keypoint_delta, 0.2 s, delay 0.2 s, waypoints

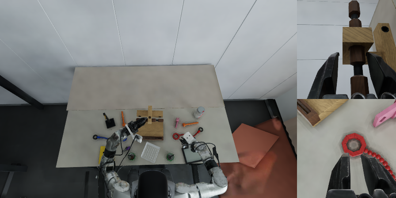R 225 1048 219, -50 70 51, 72 1 69, 14. L -14 839 279, 83 1 56, 0 100 -2, 33. Camera 1104, 1 90 44, 100 -1 0

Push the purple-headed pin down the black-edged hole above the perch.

R500500499498500499505500504 L466503477500505499500496500
